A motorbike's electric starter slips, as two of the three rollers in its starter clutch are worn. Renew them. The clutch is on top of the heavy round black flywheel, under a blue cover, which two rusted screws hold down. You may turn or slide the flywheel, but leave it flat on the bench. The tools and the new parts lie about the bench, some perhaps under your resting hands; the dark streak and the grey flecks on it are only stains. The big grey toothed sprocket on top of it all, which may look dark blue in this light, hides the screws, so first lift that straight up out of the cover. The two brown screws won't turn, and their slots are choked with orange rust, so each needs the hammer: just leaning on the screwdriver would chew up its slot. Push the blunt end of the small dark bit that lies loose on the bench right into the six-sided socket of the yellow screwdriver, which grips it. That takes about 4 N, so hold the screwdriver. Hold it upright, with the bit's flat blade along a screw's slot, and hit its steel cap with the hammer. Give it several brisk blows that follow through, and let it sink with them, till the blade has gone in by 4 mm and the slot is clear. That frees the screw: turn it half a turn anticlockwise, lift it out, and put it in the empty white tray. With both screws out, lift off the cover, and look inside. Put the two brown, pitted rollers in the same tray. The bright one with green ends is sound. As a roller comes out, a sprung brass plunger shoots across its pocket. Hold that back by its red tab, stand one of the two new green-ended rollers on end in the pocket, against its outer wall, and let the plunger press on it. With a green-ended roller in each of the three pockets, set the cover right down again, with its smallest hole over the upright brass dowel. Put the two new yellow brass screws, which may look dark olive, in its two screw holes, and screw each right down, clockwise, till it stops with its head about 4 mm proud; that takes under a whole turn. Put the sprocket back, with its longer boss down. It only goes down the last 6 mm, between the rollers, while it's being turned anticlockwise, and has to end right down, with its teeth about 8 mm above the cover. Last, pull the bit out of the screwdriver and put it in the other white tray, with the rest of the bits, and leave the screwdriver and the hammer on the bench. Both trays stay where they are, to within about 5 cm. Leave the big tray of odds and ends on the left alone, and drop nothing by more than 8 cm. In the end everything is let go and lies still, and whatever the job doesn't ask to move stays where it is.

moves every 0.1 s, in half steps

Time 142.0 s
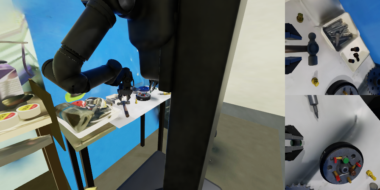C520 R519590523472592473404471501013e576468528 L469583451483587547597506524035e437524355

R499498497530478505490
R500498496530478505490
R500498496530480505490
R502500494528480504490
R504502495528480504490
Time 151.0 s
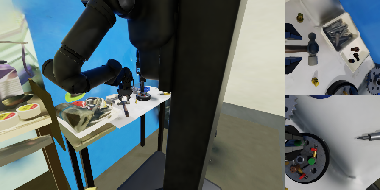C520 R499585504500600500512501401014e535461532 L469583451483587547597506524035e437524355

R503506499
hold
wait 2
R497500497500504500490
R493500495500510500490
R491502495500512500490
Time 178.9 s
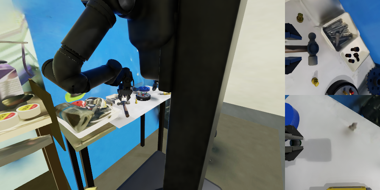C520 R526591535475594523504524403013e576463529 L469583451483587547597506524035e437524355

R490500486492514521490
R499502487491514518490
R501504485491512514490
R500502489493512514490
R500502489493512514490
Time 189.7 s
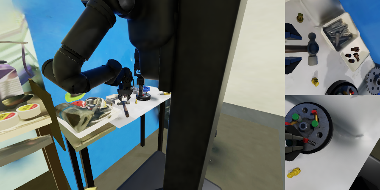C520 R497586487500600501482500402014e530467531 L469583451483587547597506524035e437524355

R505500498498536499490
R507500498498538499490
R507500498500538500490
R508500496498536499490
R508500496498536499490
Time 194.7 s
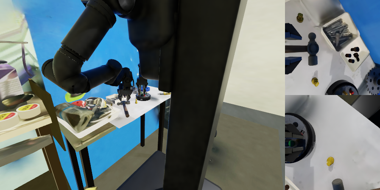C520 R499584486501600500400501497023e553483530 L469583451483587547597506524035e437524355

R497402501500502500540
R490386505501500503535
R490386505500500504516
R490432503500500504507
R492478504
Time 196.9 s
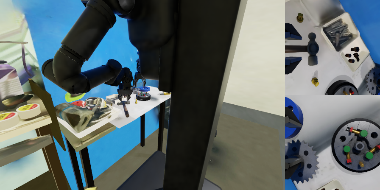C520 R494583529496600504405497470063e558468533 L469583451483587547597506524035e437524355

R530510586500492496500e496490500
R532504580500494496500e497490501
R533500567497494497500e497492501
R530496558497496497500e497492501
R527494548e497494501
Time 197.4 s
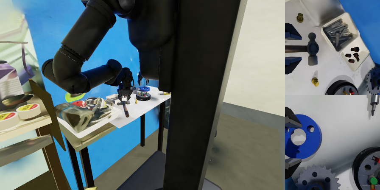C520 R502584546499600501406499465063e557467533 L469583451483587547597506524035e437524355

R519494535499498497500e497494501
R511496521e497498501
R503498510e497500501
hold
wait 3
R497516501e489508500
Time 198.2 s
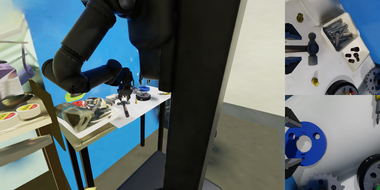C520 R504584549500600500407500464063e556466533 L469583451483587547597506524035e437524355

R496546500e472524500
R501554498e468528499
R503532497e484516498
R504510500
hold
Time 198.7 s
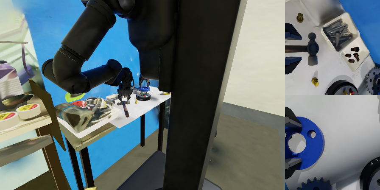C520 R504591549500600500407500464063e552470533 L469583451483587547597506524035e437524355

hold
hold
R499500502500502500460
R499500502500502500460
R499500502500500500460
R500500500500500500460
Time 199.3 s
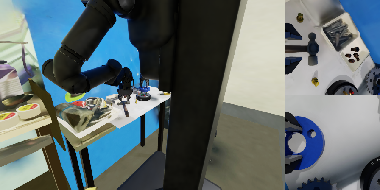C520 R504591549500600500407500464050e553470533 L469583451483587547597506524035e437524355

R500500500500500500460
R500500500500500500460
R500460500
R500420500
R494398504
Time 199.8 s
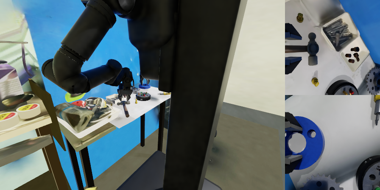C520 R505584549502600500407501464050e556466533 L469583451483587547597506524035e437524355

R490396503
R490396503
R490396503
R492438504
R492478504
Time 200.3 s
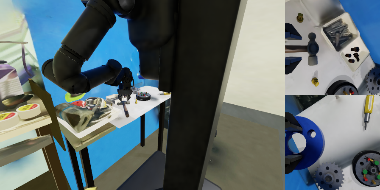C520 R504561549500600500407500464050e568458531 L469583451483587547597506524035e437524355

hold
hold
R498502495e500500500
R492510482e496502500
R484522462503498499490e489502502
R479534441e482504504
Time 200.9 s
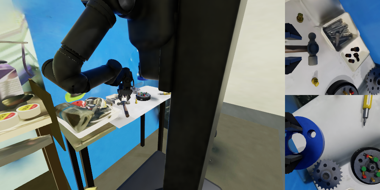C520 R502563546500600501406500465050e567458531 L469583451483587547597506524035e437524355

R478540421501494498490e475506506
R481542408e473508505
R485542395e470510506
R494540389498496499490e468510505
R502534384498494499490e469512503
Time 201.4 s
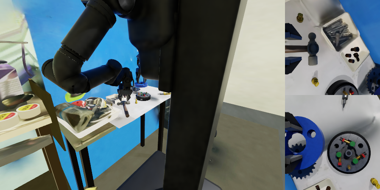C520 R497573521500600503407501463050e559461533 L469583451483587547597506524035e437524355

R510526385e469512503
R515518390e471512502
R519512402496498499490e474512501
R519506420e478510501
R516504440496498500490e485506501
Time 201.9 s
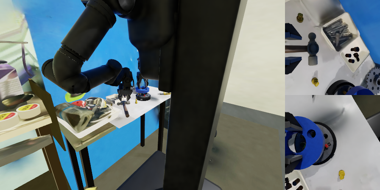C520 R500577498500600501408500462050e553463533 L469583451483587547597506524035e437524355

R512502462e491504501
R508500484e496502500
R502500494
hold
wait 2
R500504500
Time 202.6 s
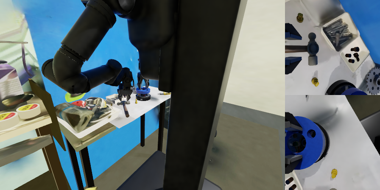C520 R501577495500600500408500461050e552464533 L469583451483587547597506524035e437524355

R500508500
R502512501
R502512501
R502510501
R502510501
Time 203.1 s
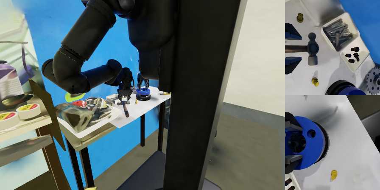C520 R501579495499600500408499461050e551465533 L469583451483587547597506524035e437524355

R500510500
R500510500
R500510500
R500510500
R500510500
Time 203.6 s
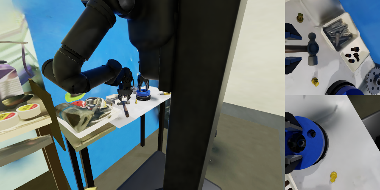C520 R501581495500600500408500461050e550466533 L469583451483587547597506524035e437524355

R500510500
R500510500
R500510500
R500510500
R500510500
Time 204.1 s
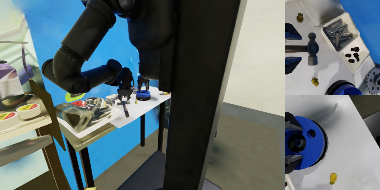C520 R501583495499600500408499461050e549467533 L469583451483587547597506524035e437524355

R500506500
hold
R500500500
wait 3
L505498504501500498500e499500504
L518496515501498492500e496502516
L536492528502496484500e493504531
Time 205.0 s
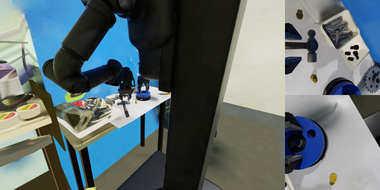C520 R501584495500600500408500461050e548468533 L471582453487587547597501525035e436524358

L551488542502494477500e491506548
L559486547499492474500e488504562
L563484549495490473500e486502574
L564486547491490473500e484496584
L561492544486488476500e484490590
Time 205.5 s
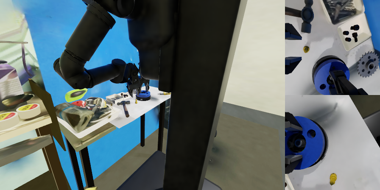C520 R501584495500600500408500461050e548468533 L488579464505591542591478535035e433524374

L553498535480486480500e483482594
L542506524476486485500e483474594
L524512515473486492500e483468592
L508518507470486500500e487462589
L495522502470484506500e489460583
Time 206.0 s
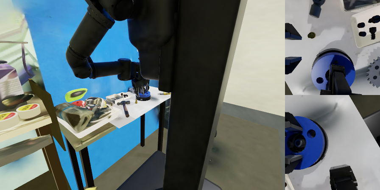C520 R501584495500600500408500461050e548468533 L496581467512597522583478552035e430518395

L482522498471484510500e492458574
L473520492474484514500e494460562
L470516493478486513500e497466550
L474514495483490511500e498474535
L481508499493494508500e499484521
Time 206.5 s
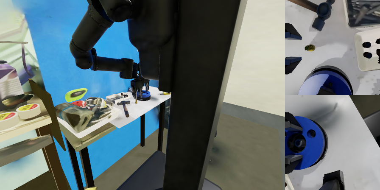C520 R501584495500600500408500461050e548468533 L491585466501600501575499566035e429509409

L492502499e499492508
hold
hold
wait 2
L497514508e504502506
L488542521e515504512
